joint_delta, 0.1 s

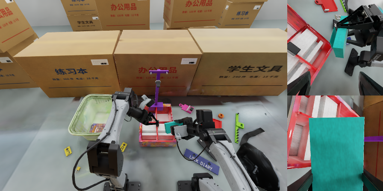R joints 2 58 50 -43 -29 -97, 266 -111 198, 54 50 -67, 72 13 68, 54. L joints -8 94 91 -85 53 36, 272 27 255, -8 -80 -59, -68 -39 62, 69. Camera -71 69 822, 68 1 -73, -1 -100 -2

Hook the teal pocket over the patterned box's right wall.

R510459483531481486488 L478523520494552541499
